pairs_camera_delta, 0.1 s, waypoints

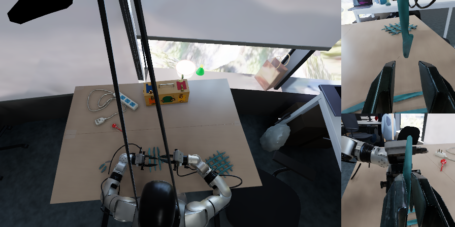R -46 230 843, -100 -7 4, 9 -87 49, 8. L -82 268 918, 99 9 7, -6 92 -40, 27. Camera 1021, 1 -47 -88

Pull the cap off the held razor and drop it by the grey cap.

R: position x=-2 y=+0 z=-3 rotation rx=+0.3 ry=-0.2 rz=-0.3 grip=-8 | L: position x=+2 y=+0 z=-3 rotation rx=+0.3 ry=+0.2 rz=+0.0 grip=+1
